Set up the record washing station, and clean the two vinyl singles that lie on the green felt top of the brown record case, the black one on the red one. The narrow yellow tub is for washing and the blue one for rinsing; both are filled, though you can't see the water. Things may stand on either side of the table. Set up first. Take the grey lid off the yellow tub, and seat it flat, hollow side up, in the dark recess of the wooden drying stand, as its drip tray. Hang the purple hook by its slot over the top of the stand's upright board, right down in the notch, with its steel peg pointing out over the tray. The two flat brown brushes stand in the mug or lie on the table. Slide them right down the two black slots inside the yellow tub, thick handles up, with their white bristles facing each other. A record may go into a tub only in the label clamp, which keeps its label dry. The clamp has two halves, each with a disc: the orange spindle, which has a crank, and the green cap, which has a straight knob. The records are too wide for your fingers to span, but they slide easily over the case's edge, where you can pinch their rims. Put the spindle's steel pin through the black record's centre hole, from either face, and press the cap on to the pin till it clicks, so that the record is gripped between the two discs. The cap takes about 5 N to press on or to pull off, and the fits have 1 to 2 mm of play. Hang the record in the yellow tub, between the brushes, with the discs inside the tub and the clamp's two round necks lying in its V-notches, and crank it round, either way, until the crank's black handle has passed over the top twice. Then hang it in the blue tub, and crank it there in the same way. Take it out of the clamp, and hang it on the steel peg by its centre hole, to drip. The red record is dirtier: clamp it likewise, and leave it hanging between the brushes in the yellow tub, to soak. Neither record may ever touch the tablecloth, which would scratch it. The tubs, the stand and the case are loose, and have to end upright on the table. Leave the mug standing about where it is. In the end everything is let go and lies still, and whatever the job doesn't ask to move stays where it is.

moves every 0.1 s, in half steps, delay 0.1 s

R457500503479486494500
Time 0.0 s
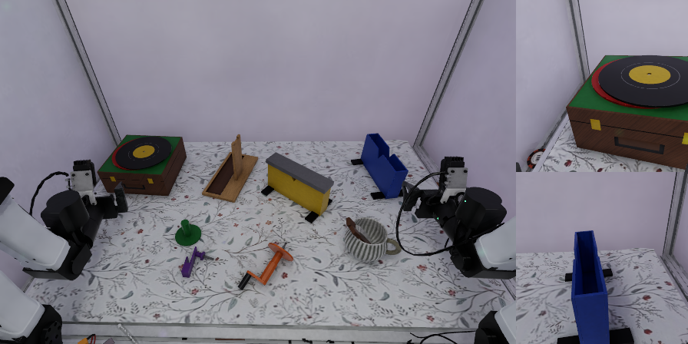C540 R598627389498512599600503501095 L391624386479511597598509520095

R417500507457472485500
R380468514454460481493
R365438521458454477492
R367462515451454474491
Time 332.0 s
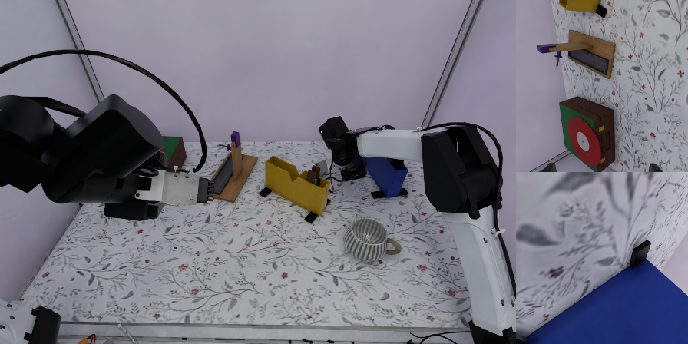C540 R570643423544568559487440579014 L456582341519571568490570430054

R485456476506496505490
R484452484507496505490
R483448490510496503490
R486448500512496503490
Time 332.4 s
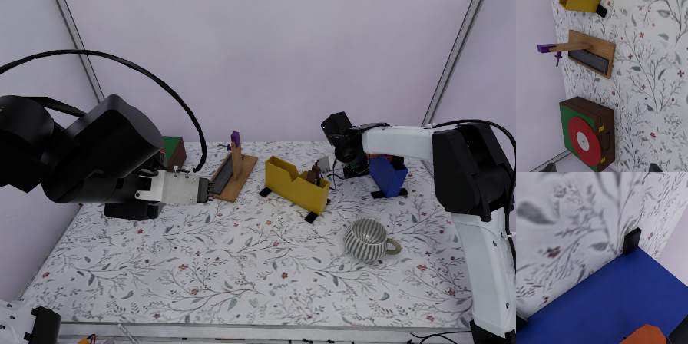C540 R570638421543567560489438578014 L456582341519571568490570430054

R487446509512496501490
R486446520514496502490
R484442530516496502490
R483440544518496502490
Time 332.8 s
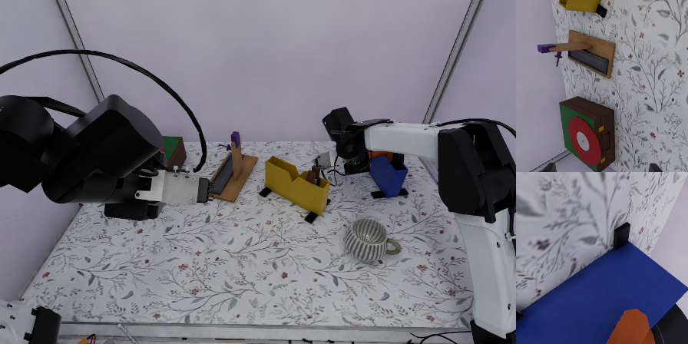C540 R570634422543566562490436576014 L456582341519571568490570430054

R482450552518496502490
R483470556514496500490
R486498553508496497490
R488516539503494494490
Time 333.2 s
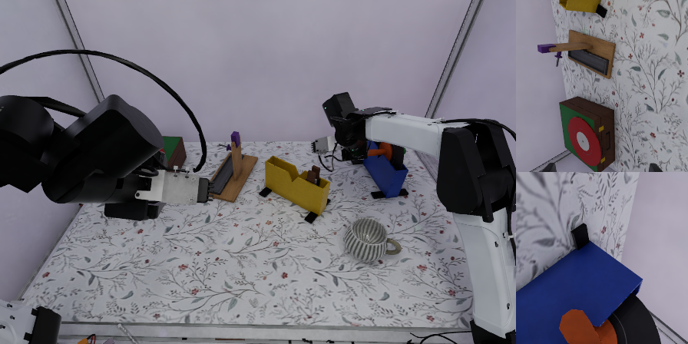C540 R567626428540562568492429570014 L456582341519571568490570430054

R492518533501494494490
R494510532503494494490
R494508534504496496490
R494512534502496496490
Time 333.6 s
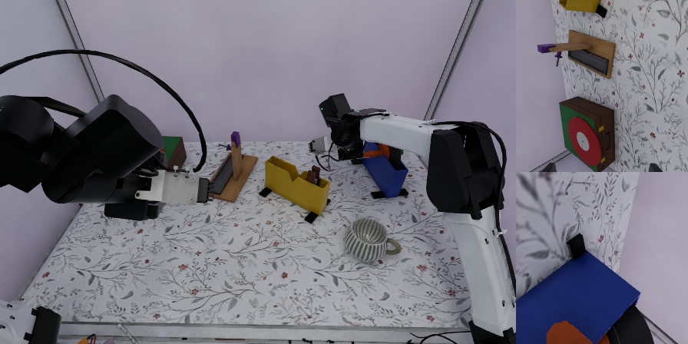C540 R566628431540562568491429570014 L456582341519571568490570430054

R495510528502496496490
R495514526500496496490
R496516520500494496490
R496518520500494496490
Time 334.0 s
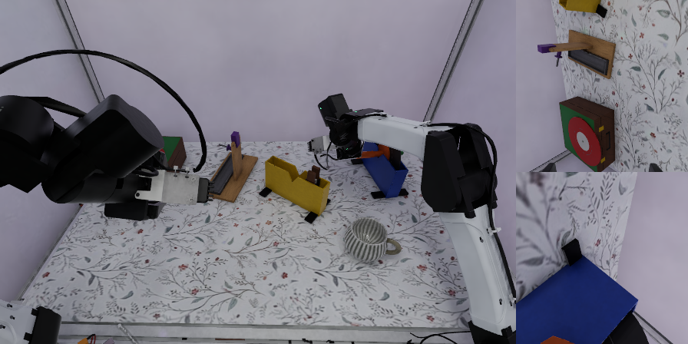C540 R566629434540561568491429570014 L456582341519571568490570430054

R496516518500496496490
R496516518
R496514518
R496512516
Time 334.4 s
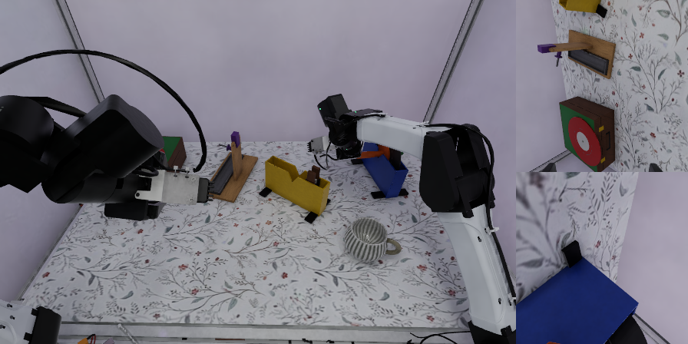C540 R566630434541561568491429570014 L456582341519571568490570430054

R496512514
R497510512
R497506510
R497502506
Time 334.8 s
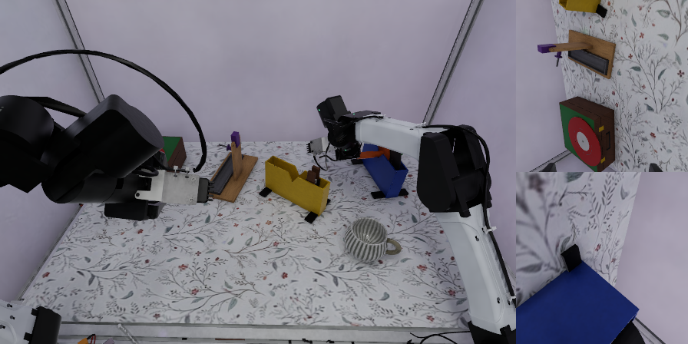C540 R566631435541561568489429570014 L456582341519571568490570430054

hold
R500496502
R500494502
R500494502
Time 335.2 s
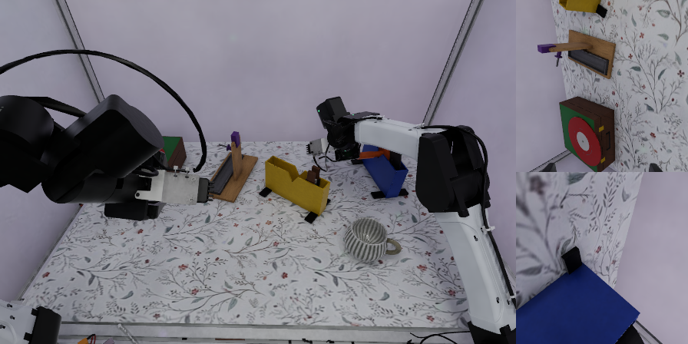C540 R566632436540561568489429570014 L456582341519571568490570430054

R500494502
R500494502
R500496502
R500496502
R500496502
R500496502502500500536
R500496502502500500536
R500496500500500500532
R501502494
R503506492
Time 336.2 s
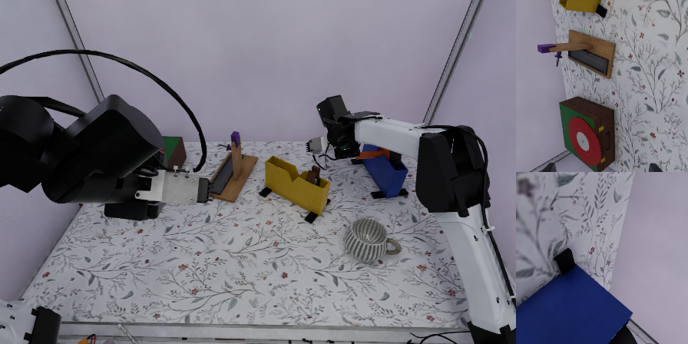C540 R565631437540559570489428568049 L456582341519571568490570430054

R503508490
R503508490
R503508490
R503506494
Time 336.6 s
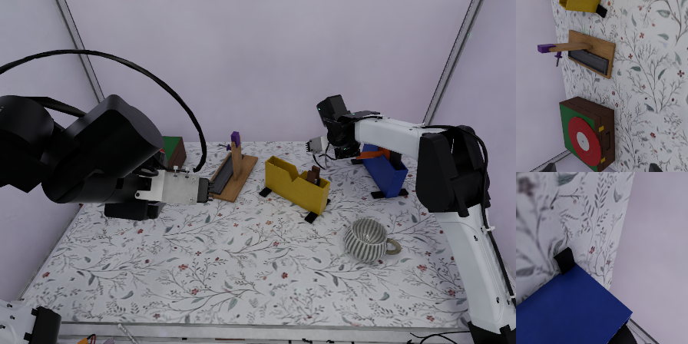C540 R565631437540560569488428569049 L456582341519571568490570430054

R486490480498498502500
R468474466500496504500
R472470461499490510500
R485462458498486516500
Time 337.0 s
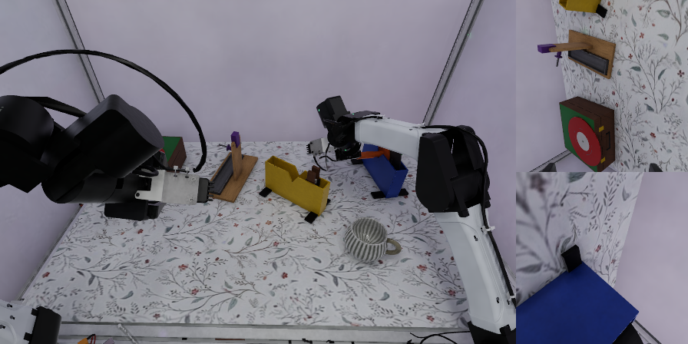C540 R566632435541562568488430571049 L456582341519571568490570430054

R498460462499478524500
R507458473500472532500
R516468482500468536500
R527476491498468536500
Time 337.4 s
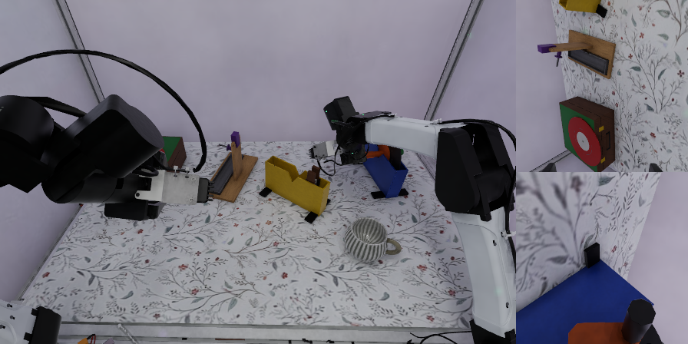C540 R567631428531568567488433573049 L456582341519571568490570430054

R525484495498468534500
R513486491498466534500
R493484493501470526500
R489480493503470525500
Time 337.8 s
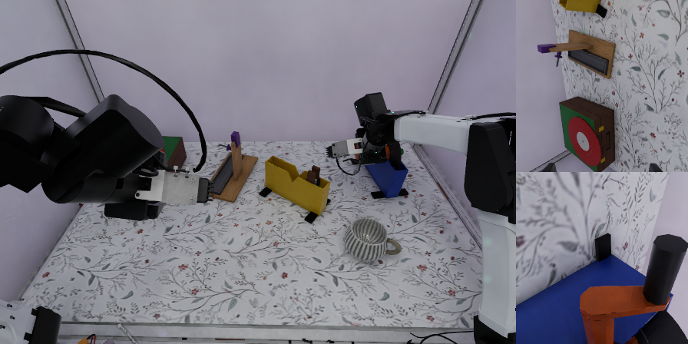C540 R576631426517574565490436576049 L456582341519571568490570430054

R486476496505472523500
R493478493503474523500
R493476495504480519500
R494474497506484515500
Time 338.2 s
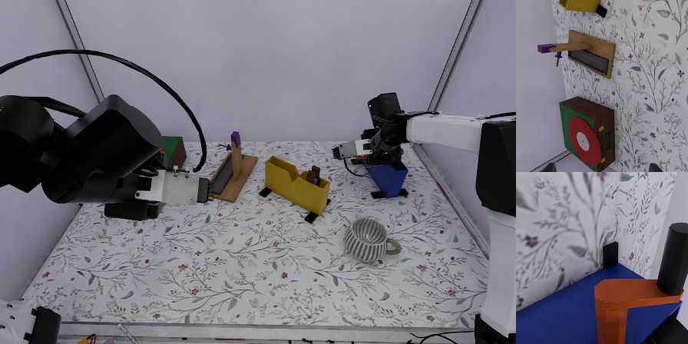C540 R578632425506577564490437577049 L456582341519571568490570430054

R491476495506484515500
R493478493507484513500
R498476496507486513500
R498474498507488513500
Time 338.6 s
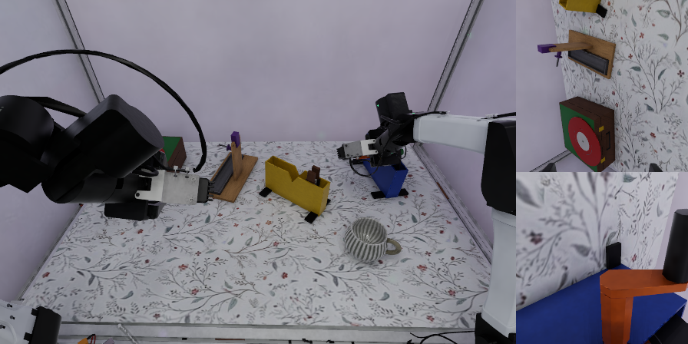C540 R580633424501578563490437577049 L456582341519571568490570430054

R492472499507488511500
R484474498507488509500
R480472498507488509500
R480472498509490509500
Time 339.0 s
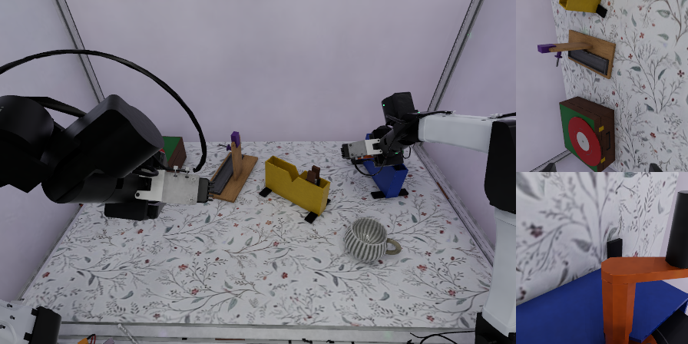C540 R581633424499578563490438577049 L456582341519571568490570430054

R482472498509490507500
R486474498507492507500
R490482503506494505500
R494494503
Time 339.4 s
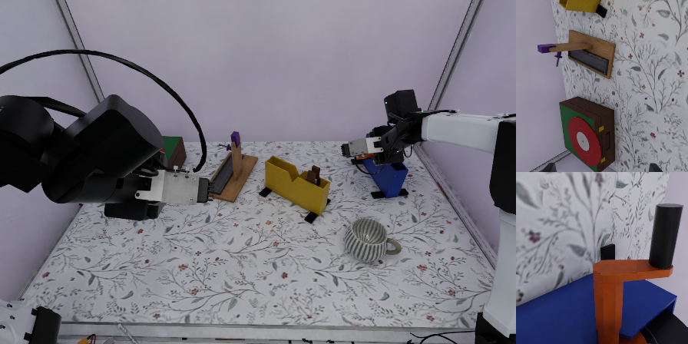C540 R580629424495576565489435575049 L456582341519571568490570430054

R498504502
R500508500
R502508500
R502508500
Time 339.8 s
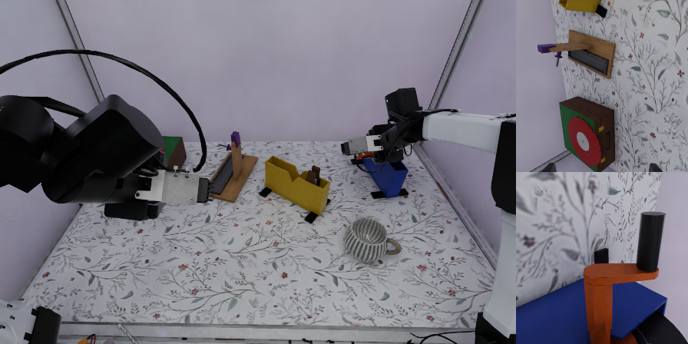C540 R579628424493575566489434574049 L456582341519571568490570430054

R502508498
R502508500
R502508500
R502508500
R502508500
R497518508
R490530517494500497500
R490530517494500497500
R489534523494502497500
R494526521494502497500
R495518524
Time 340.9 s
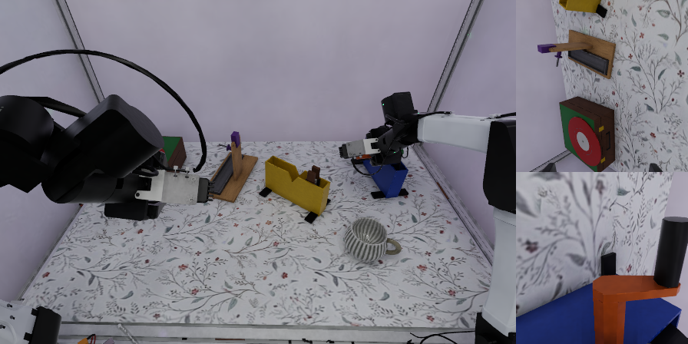C540 R578633426493577564488436576049 L456582341519571568490570430054

R496512520
R494516513494502497500
R494516513494502497500
R494516515494502497500
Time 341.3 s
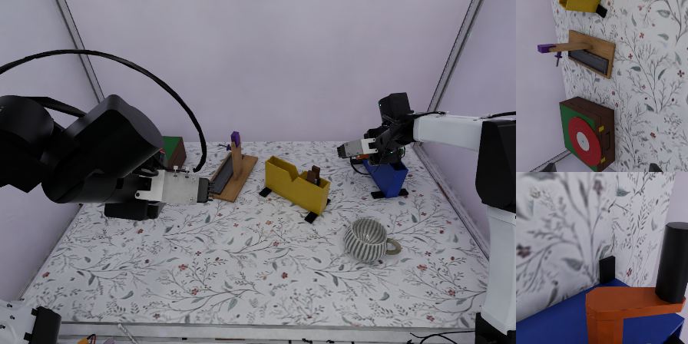C540 R578635429493577563488436576049 L456582341519571568490570430054

R494520513494502497500
R493524511492504497500
R493520507494504497500
R496514504
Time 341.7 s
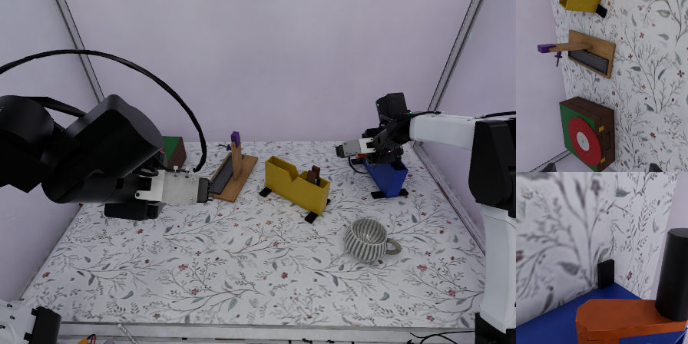C540 R578636431494578562488437577049 L456582341519571568490570430054

R494508499
R494506499
R494506499
R492506499
R492506501
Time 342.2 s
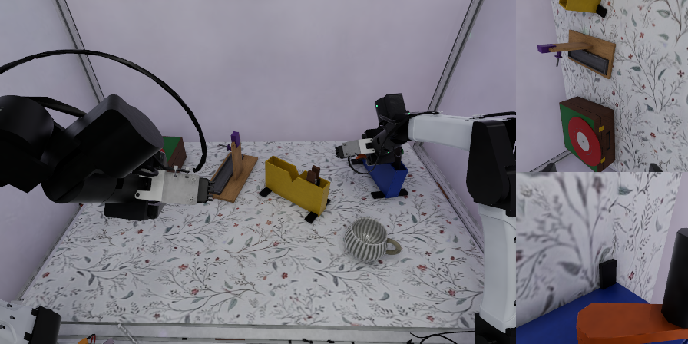C540 R578637431495578562488438578049 L456582341519571568490570430054

R492506501
R492504499
R498502498
hold
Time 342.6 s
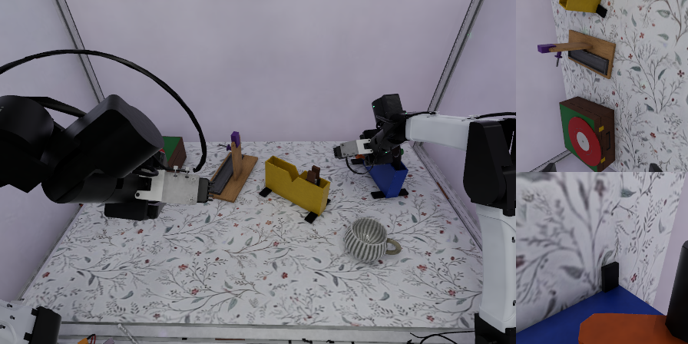C540 R577638431496579561489439578049 L456582341519571568490570430054

hold
hold
R502498502500498500460
R500498502500498502460
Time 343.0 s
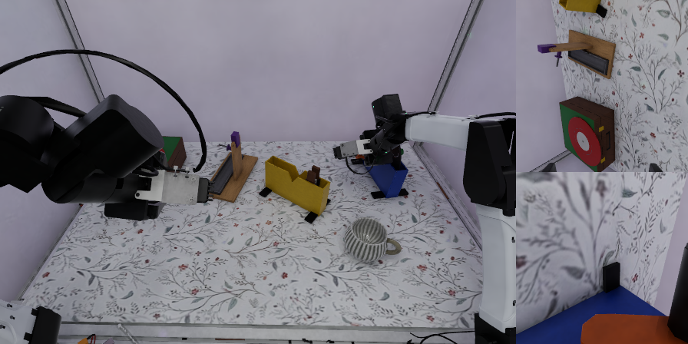C540 R577638431496579561489439579043 L456582341519571568490570430054

R502498502500498500464
R502498502502500500481
R502498502502500500481
R502498502502500500481
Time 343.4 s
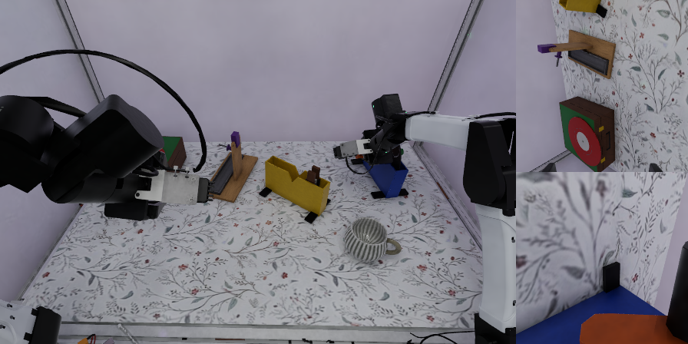C540 R577638431496579561489439579019 L456582341519571568490570430054

R502500498500500500490
R502502496
R502488496498500500490
R503474494
R503456494
R502442496
R502428498
R502418500
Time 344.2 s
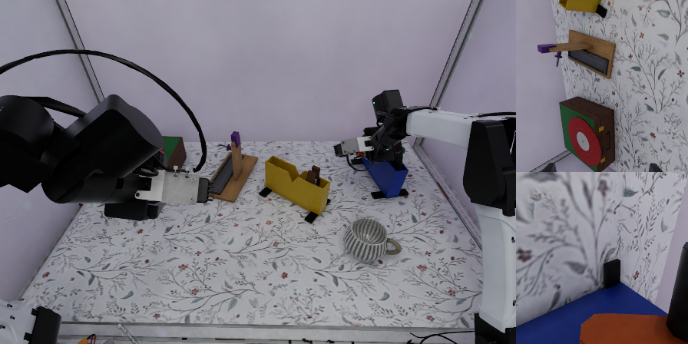C540 R577635430496581558489442580019 L456582341519571568490570430054

R502414498
R502412498
R502410496
R502410496
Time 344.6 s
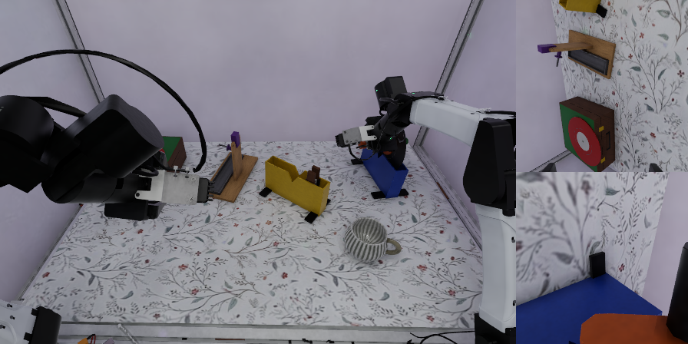C540 R577626430496581558489442581019 L456582341519571568490570430054

R503412494
R503418492
R503426492
R503436494
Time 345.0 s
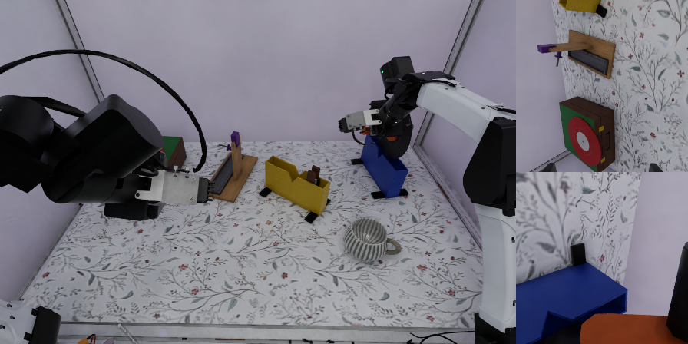C540 R577614431496580560489440579019 L456582341519571568490570430054

R502446498
R500452500500500500490
R502468498
R503484492
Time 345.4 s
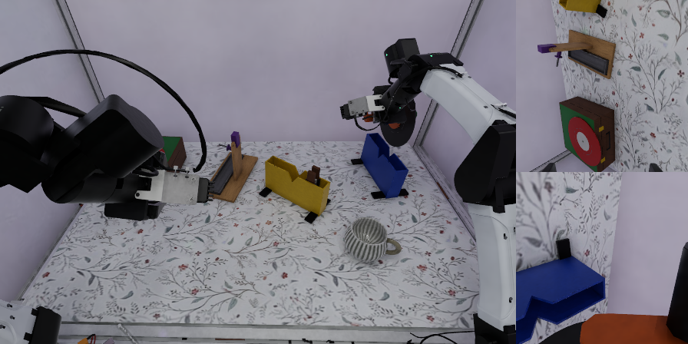C540 R577605432496579561489439578019 L456582341519571568490570430054

R503492494
R500492498
R500488502
R500488504
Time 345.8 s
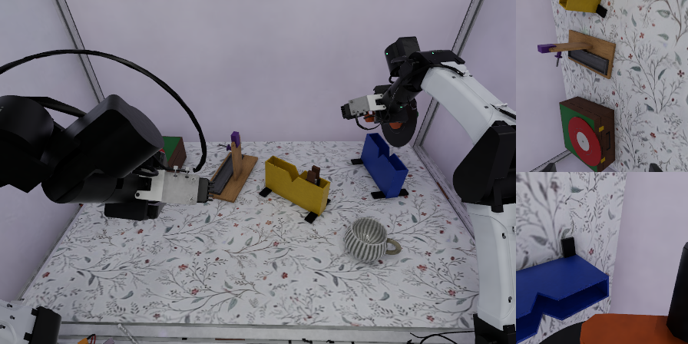C540 R577605430496580559489440580020 L456582341519571568490570430054

R500488504
R500488504
R500488504
R500488504
R500490504
R500496502
hold
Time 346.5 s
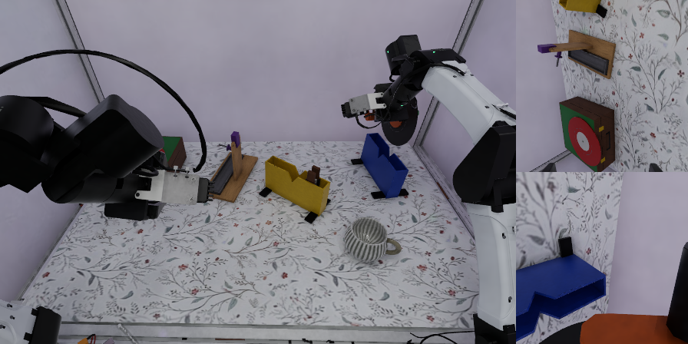C540 R577604431496580560489440579020 L456582341519571568490570430054

hold
R487488454494504513490
R476480407489510527490
R468466359482514536490
R460426336485516543490
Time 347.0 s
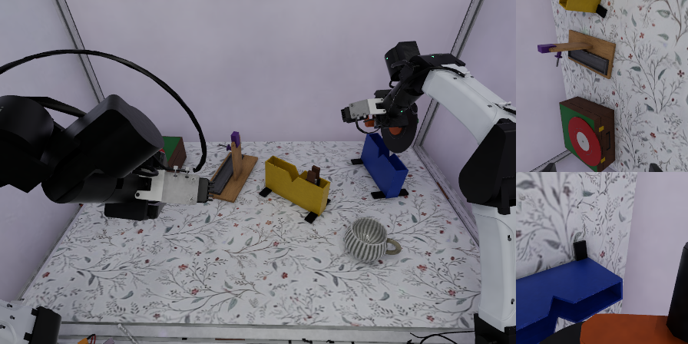C540 R577608425494583555494445583020 L456582341519571568490570430054

R447404343488518549490
R442420342480520552490
R424474354459526558490
R410522369440530564490
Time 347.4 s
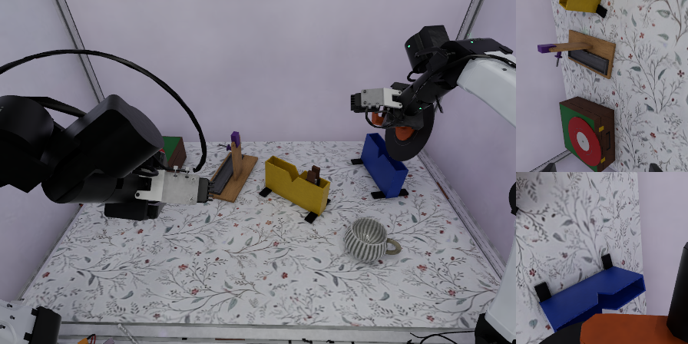C540 R571593404481582555513447584020 L456582341519571568490570430054

R393556379422534568490
R387568380411540570490
R387558378404544566490
R389552377398546563490
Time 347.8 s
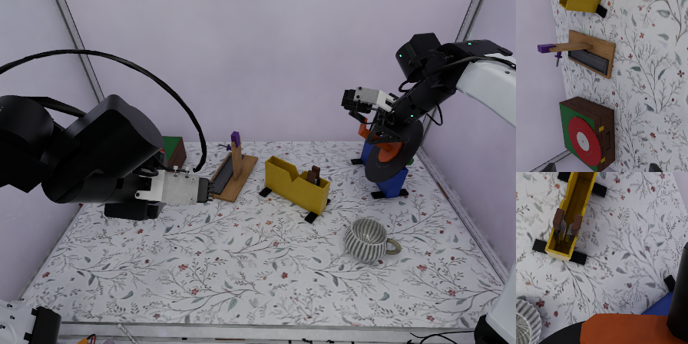C540 R557597390463586536538478590020 L456582341519571568490570430054

R395540375391548554490
R400540374384548549490
R408534371379548540490
R412528367373548536490
